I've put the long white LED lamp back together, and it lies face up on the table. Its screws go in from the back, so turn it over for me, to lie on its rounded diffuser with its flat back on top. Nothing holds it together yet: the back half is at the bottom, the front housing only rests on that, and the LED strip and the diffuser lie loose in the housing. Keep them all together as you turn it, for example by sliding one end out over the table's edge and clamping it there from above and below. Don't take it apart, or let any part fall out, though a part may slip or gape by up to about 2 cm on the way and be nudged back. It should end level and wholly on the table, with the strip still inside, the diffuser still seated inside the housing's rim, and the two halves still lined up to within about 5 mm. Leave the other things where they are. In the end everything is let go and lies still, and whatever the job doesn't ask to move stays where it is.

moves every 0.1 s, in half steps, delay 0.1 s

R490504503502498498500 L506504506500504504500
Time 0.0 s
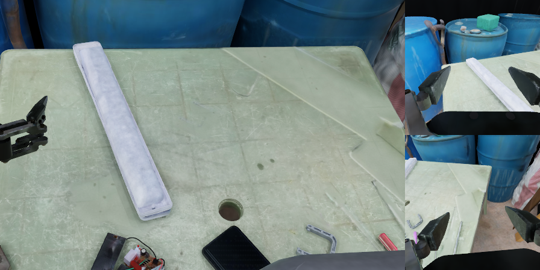C552 R652613345461558571588499548088e664577203 L453613352512526596599496488088e462624198

R478508506506496496500 L511506513500508506500
R470508506506496498500e500476494 L513508515497508508500e448464498
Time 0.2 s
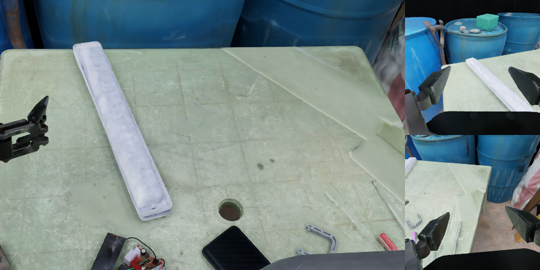C552 R651613346462558572587497549088e664577202 L454613353514527595599498486088e460623198

R470508506506496498500e502466494 L511510515497508508500e442456496
R472516502502496496500 L515516513497510508500
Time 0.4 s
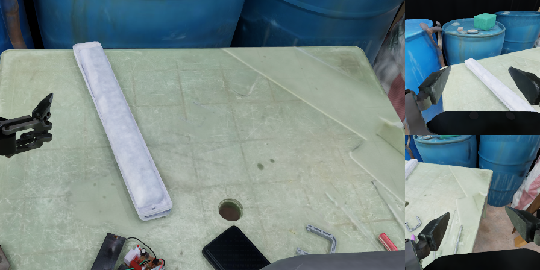C552 R648613347461555574587495550088e664576202 L455613355516527595599501483088e455620198

R468516504504494498500 L511516513497508508500
R468512506506494498500 L513512515497508508500e455468507
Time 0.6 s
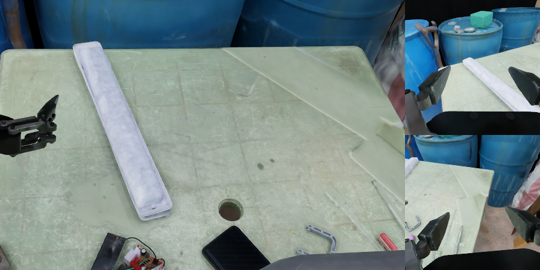C552 R646615348461555574586493551088e664574202 L457615356518528594598504480088e450617199

R470510506506496496500e502490500 L513510515499508508500e451462509
R470508506506496496500e504488500 L513516513497510508500
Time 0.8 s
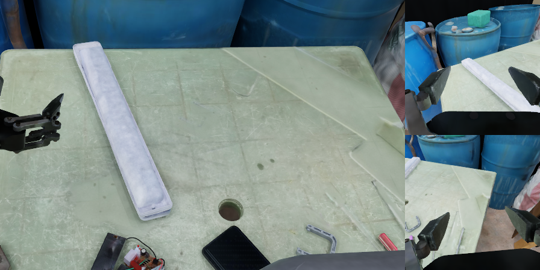C552 R643615349460553575585490552088e664574202 L458615358520529594597507477088e446614200

R468514504504494498500 L511516513497508508500
R474510504 L509510513500506506500
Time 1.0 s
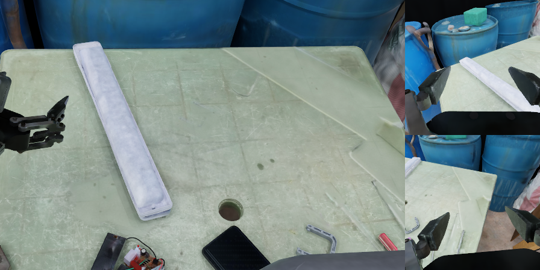C552 R641616349460552575584489552088e664573201 L459616359522530593596508475088e443612201

R474508504504496498500 L511508513498508506500e465472514
R472508506506496496500 L511510515497508508500e457464517
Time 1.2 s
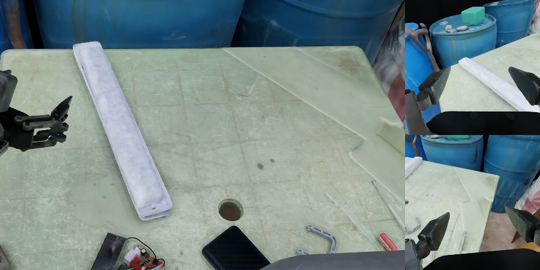C552 R639617350459552575583488554088e665573202 L460617360523531592596511473088e441611202

R468510506506496496500 L509514515497508508500
R468510506506494498500 L511518513497508508500
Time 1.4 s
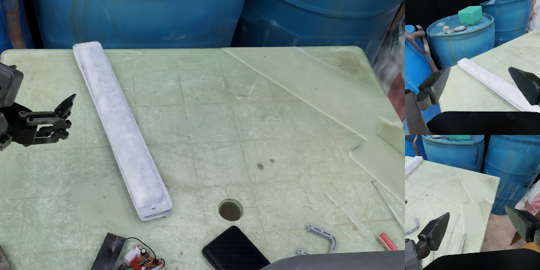C552 R636618350459551576583485554088e665574202 L461617362525532591594514470088e436607204

R466508506506494498500 L511512515499508508500
R469508508506496496500 L513510515499510508500
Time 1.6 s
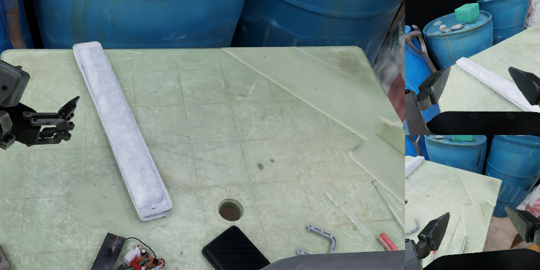C552 R633619351458549577581482555088e665574203 L463619364527533590593516466088e433605206

R472506506504496498500 L509510511500508506500e473476518
R472508506504496498500 L507510511498506506500e473474518
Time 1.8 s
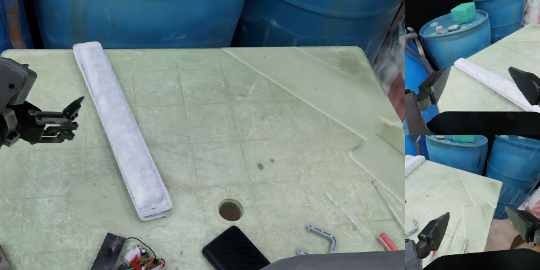C552 R630620352458548577580480556088e665575203 L464620365529534589591519463088e431604209

R472508506506494498500 L509514511497508508500
R468508506506494498500 L509510513499508508500
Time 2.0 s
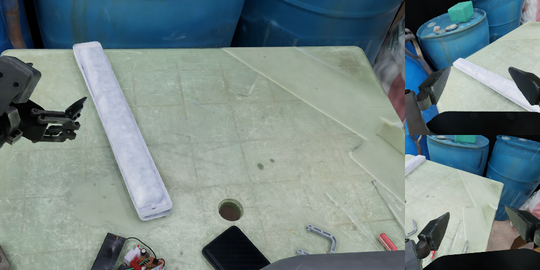C552 R628620353458547577579478557088e666575204 L465621366531535588589521460088e428601210

R469510508506496496500 L509512513497508508500
R466508506506494498500 L509512513497508508500
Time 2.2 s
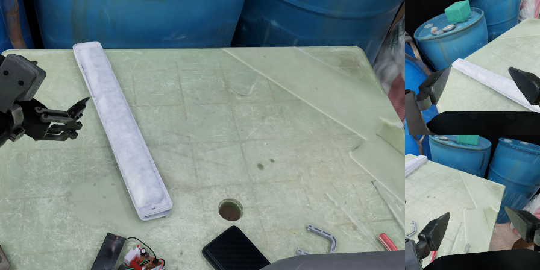C552 R626621354457546578578476557088e667576205 L466622367532537587588523458088e426599213

R466508506506494498500 L509510513499510508500
R476506506 L507508509499508508500
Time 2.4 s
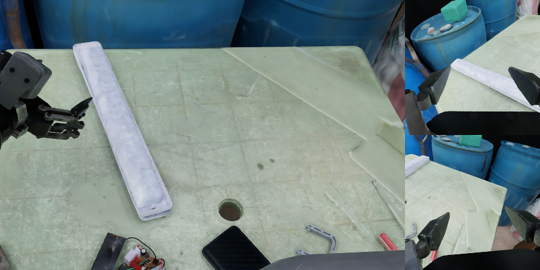C552 R623622354456545578577474558088e667576205 L467623368533538586586525456088e424598215

R472506504504496498500 L505508508497506508500
R472508506506496496500 L507510511497508508500
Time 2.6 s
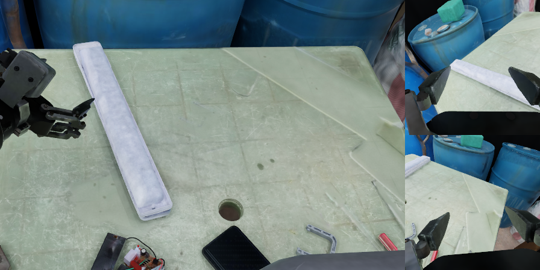C552 R621623355456544578577473558088e668577206 L468623369535539585584527453088e422596217

R466508506506494498500 L505510510499508508500
R466508506506494498500 L505510508499508508500
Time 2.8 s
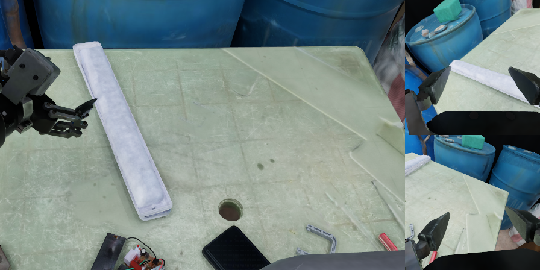C552 R619624356456543579576470558088e669577207 L469624370536541584582529450088e420594219

R468508506506494498500 L507510509497508508500
R468510506506494498500 L507510511497508508500
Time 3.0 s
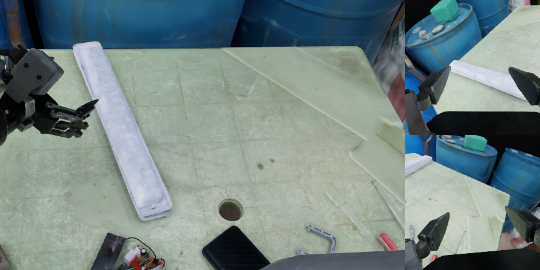C552 R615625357454541579574468559088e670578209 L470625371538542582579532448088e419591222

R474508506 L505508508500508506500
R474508504504496498500 L504508506500508506500
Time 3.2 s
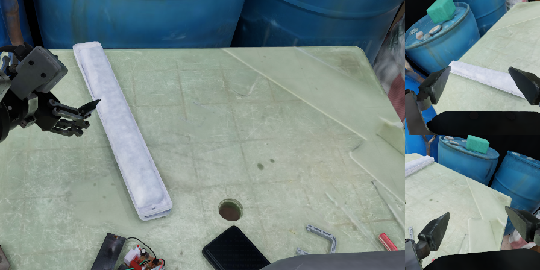C552 R612625357454540579573466560088e671578211 L471626372539543581577534445088e417589224

R472506506506496496500 L504508506499508508500
R468508506506496498500 L505508508499508510500
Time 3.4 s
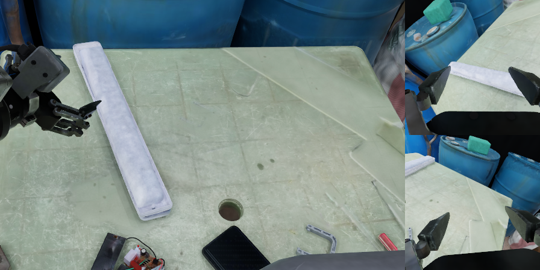C552 R610626358453539580572464560088e672579213 L471626373540544580574535443088e416587226

R466508506506494498500 L506510506497508508500
R468508506506494498500 L504508506497508508500
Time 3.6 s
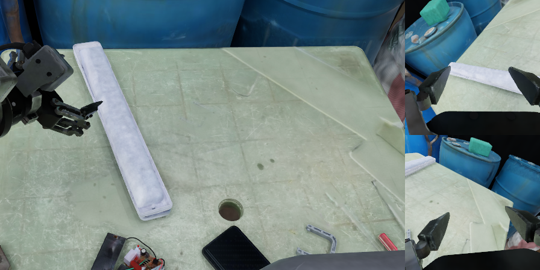C552 R607627359453537580571462560088e674579215 L472627374541546578571537441088e414585228

R470508506506494496500 L503508508499508508500
R476508504504496498500 L504506506499508508500
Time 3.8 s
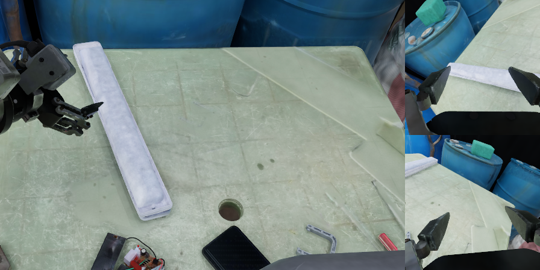C552 R604628359452536580569459560088e675580217 L472628374542548577568539438088e413583231

R476508506504496498495 L504508504497508508500
R473510508506496496495 L502506506499508508500
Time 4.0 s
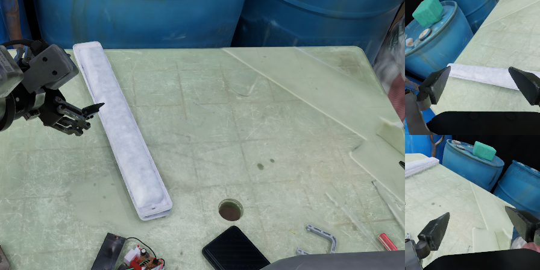C552 R602628360451535580568458560088e676580219 L473629375543549575565540436088e413582232

R470510506506496496500 L501506508499508508500
R470510506504494498500 L503506508499508508500
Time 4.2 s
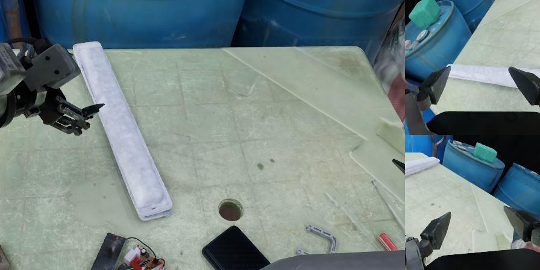C552 R599629361451534580566455560084e677581222 L473629375544551574562542434088e412582234

R470510506504494498500 L503506508500508506500
R471510508506496496500 L504506506498508506500
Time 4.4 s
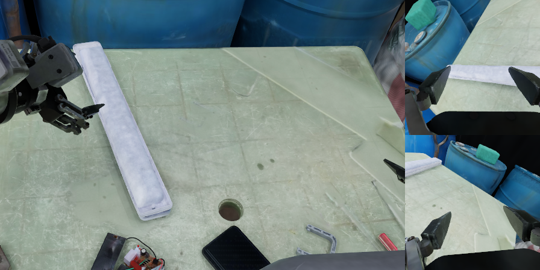C552 R597630362449533580565454560084e679582225 L474630376545552572559544432088e412583236

R474508504504496498500 L502504506498506506500
R474508504504496498500 L504502506500506506500
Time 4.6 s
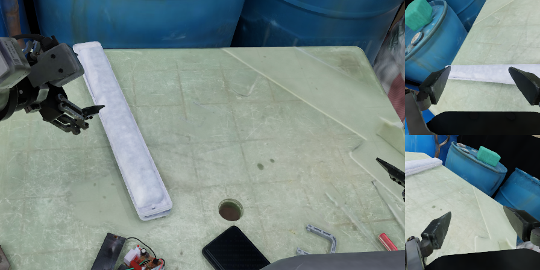C552 R594631362449531580564452560084e680582228 L474630376546554571556545430088e413585237

R474508506506496496500 L504506506499508508500
R472510506506494496500 L504506506499508508500
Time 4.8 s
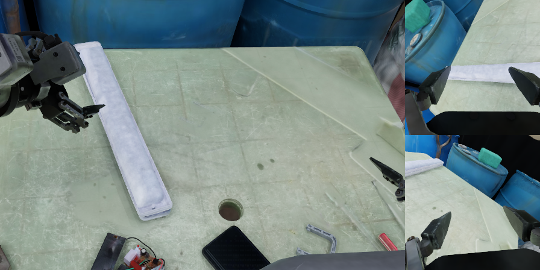C552 R591631363448530580563450560084e681583231 L474631377546556569552546428088e413586239

R472512506506494496500 L504504506499508508500
R471512508506496496500 L504506506499508508500
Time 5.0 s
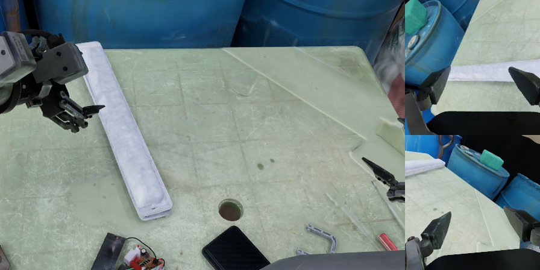C552 R589632364447529580561447559084e682584235 L475631377546557568549547427088e413588240

R470510506506496498500 L503506508499508508500
R480506505 L504504504498506504500
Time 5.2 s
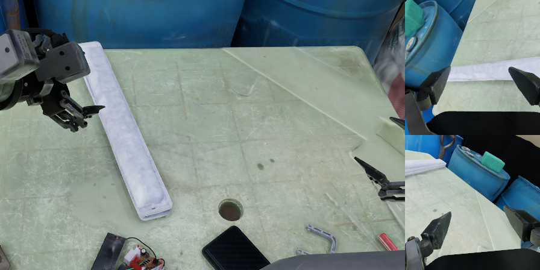C552 R587633364447528580560446559084e683584238 L475632378547558566546548425088e413589242

R480506505504496498500 L504504504498508506500
R476508506508494495500 L504508506499510510500
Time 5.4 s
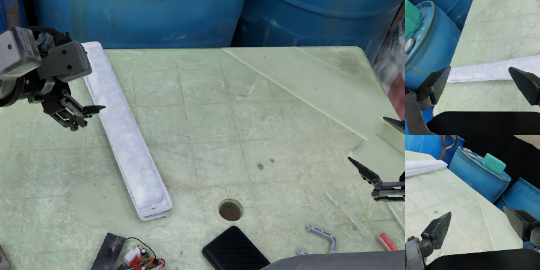C552 R584634365446527580559444559084e683586241 L475633378547560564542549423088e414590244

R471510508508494495500 L505506508499512510500
R471510508508494497500 L505506508499512510500
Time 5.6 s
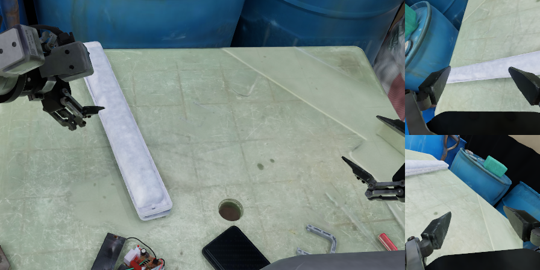C552 R581635366445525579556441558084e683587244 L476633379547563562537550422088e414591246

R476508506508494497500 L503504508499510508500
R478508506508494497500 L506506506497512510500
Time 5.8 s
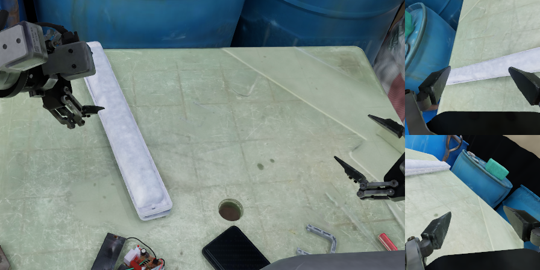C552 R579635366443524579554439558084e683590246 L476634379548564560531551420088e414593249

R475508508510494495500 L505508508499514514500
R473508510512492495500 L507508511499516514500
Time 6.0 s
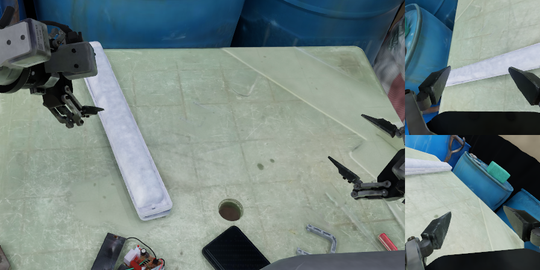C552 R576636367442522578551436557084e683592248 L477635380547567557525552418088e415594251

R479506507508494497500 L506506506497512510500
R479508507510494495500 L505506510499514512500
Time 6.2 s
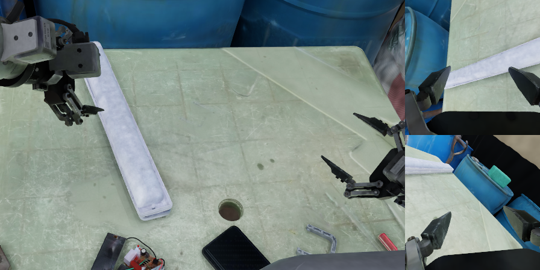C552 R574637368440520577549432555084e682595249 L477636380547570554518552417088e415595255

R473508508515492493500e484536505 L505510510499518518500
R477510508510492495500 L507508509497516516500
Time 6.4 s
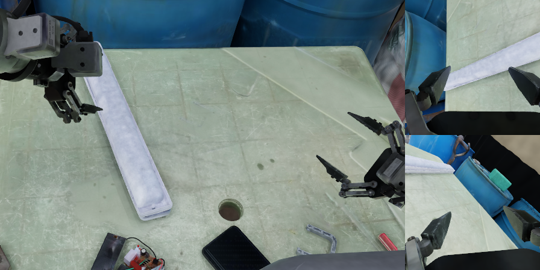C552 R571637368438518577545428553084e681598250 L478637381546573551510553416088e416596258

R477508508512492495500 L507506509497520518500
R475508508517490493500 L507510511499524520500
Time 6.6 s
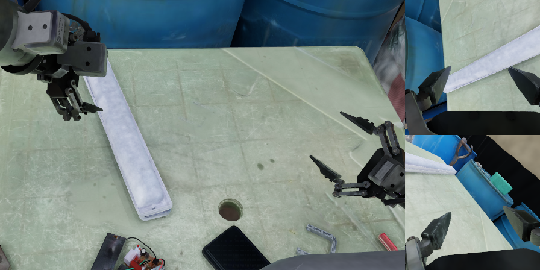C552 R569638369436516575542425551084e679601251 L478638382544576547501552414088e417597263

R481508507512494495500 L507506511499516514500
R481506509512492495500 L503508508497516516500
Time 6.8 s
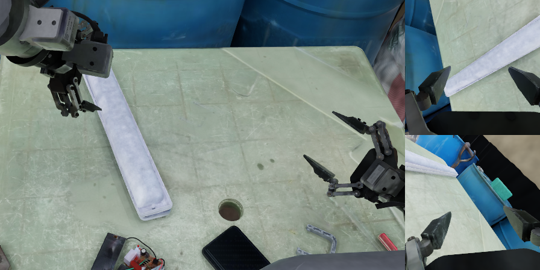C552 R567639369434514574538421548084e678603252 L479639382543580543491551415088e418597267

R476506506517488493500 L505512508496524524500
R477510510521488489495 L509512511496528526500e508478557
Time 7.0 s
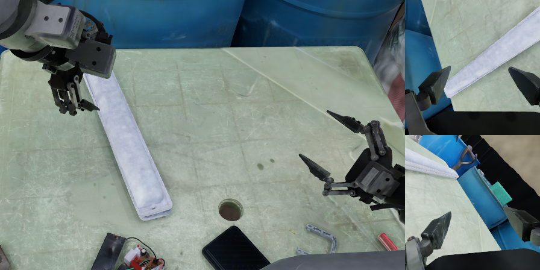C552 R564639370432511572534418545084e677605253 L479640383540583539481549415088e419597272

R477510510521488489495 L509510511496528524500e506470555
R477508508519488491500 L501512510496528526500
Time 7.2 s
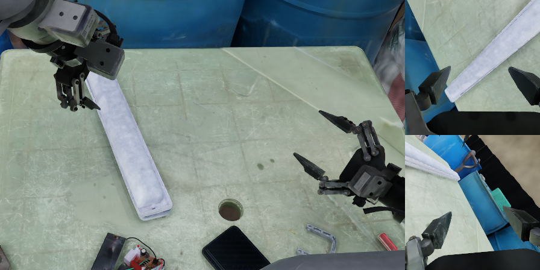C552 R562640370429509569529413540081e676608255 L480641384536587534468546417088e420595277

R479508509519488491500 L505512510496528526500
R489504507510494495500 L506508506499516514500e502470530
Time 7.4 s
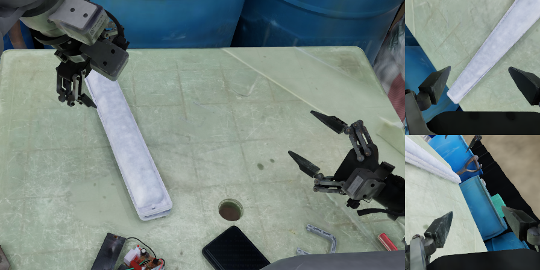C552 R559641371426506566524409535079e675610257 L480642385530591529455541420088e421593282

R489504507510494495500 L504506506499514514500e498460526
R484504505517490493500 L492512503497520522500
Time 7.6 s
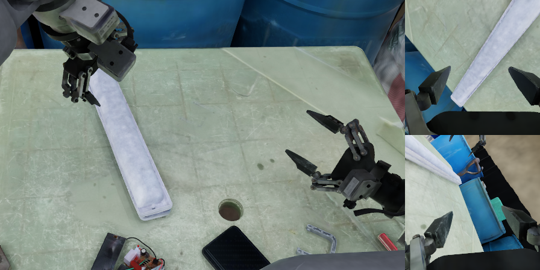C552 R558641372424505565521408532079e674611258 L481643385528592527449538423088e422591286

R488506505512494495500 L506508504497516516500
R490506505510494495500 L504508504497514514500
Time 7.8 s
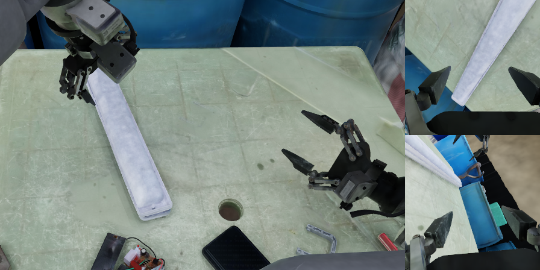C552 R557641372422504563518405527079e673612259 L481644386523594525441533427088e423589289

R486502503512492495500 L502508506497518518500e504460530
R487504507512492495500 L506508506497518516500e504450532
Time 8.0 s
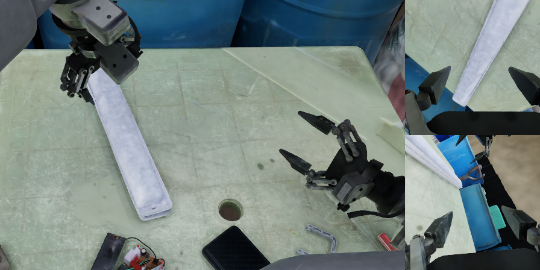C552 R555642372420503561515404524079e673613260 L481645386519596522435529430088e424587292

R488504505512492495500 L500508504499516516500
R490504505510494495500 L500508504499516514500
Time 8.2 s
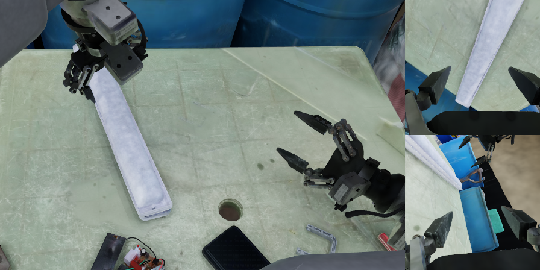C552 R554642372419502558512403520079e672614262 L481645386515597521429525434088e424583295

R490502505508494495500 L504508502497514514500e508468525
R490502503508494497500 L502506504497512512500e506458524
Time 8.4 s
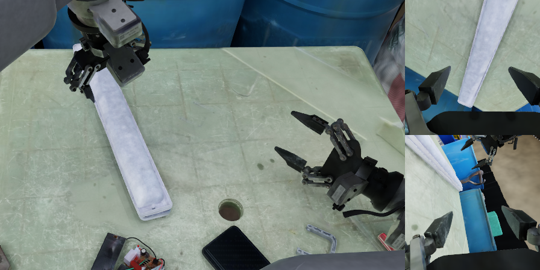C552 R553643373418501557510402517079e671615263 L481646387512597520425522437088e425582296

R494500504506496498500e490512501 L498502504499508508500
R494502504506496496500 L498504504499508508500
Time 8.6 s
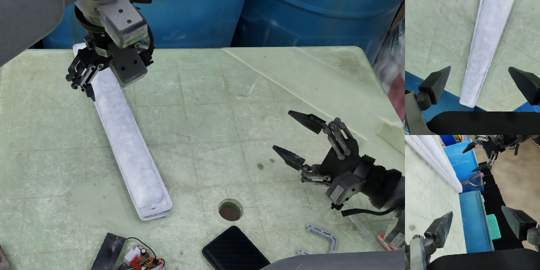C552 R552643373416501554508401514079e671616264 L482647387508598518421518441088e426577299

R494500506508496497500 L502506504499512512500
R492502505510496497500 L504508502497514514500e510458523
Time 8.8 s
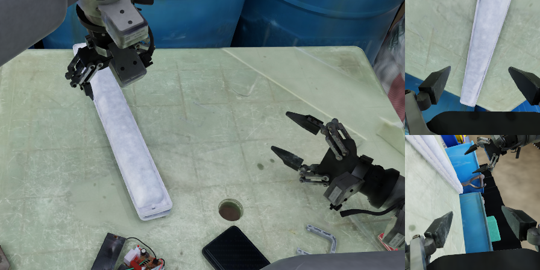C552 R551643373415501553506401512079e670617264 L481647387506598518419515443088e426576300

R490504503510494497500 L504506502497512512500e508448523
R492502501506496496500 L494502504499508510500
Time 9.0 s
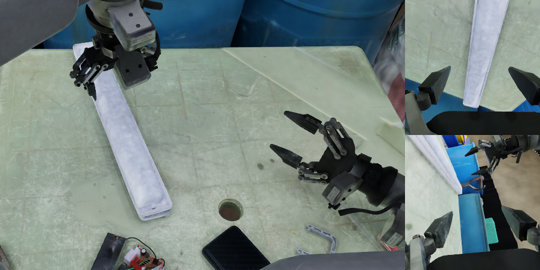C552 R551643373414500552505400508079e669618265 L482648387502599517416511447088e428573302

R494502504506496496500 L500504504499510510500
R490502501508494497500 L500508504499512512500e513466519
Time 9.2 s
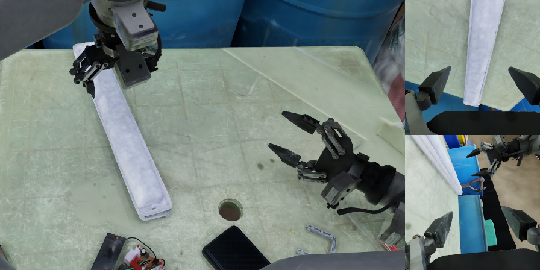C552 R550643373414500550503400505079e669618266 L482648388499599516414508450088e428570304

R492502505510494497500 L504508502497514512500e515456521
R492502503508496497500 L496504502499510512500
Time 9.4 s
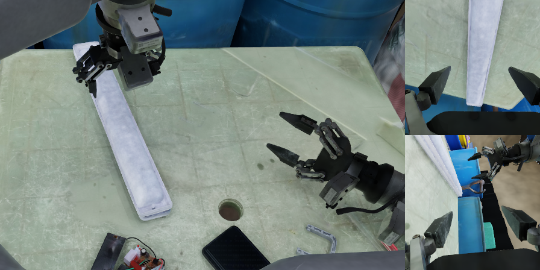C552 R549644373412500548502400502079e668619267 L482649388496599516411504454088e430567306

R496502504 L500502502500504506500
Le502488502
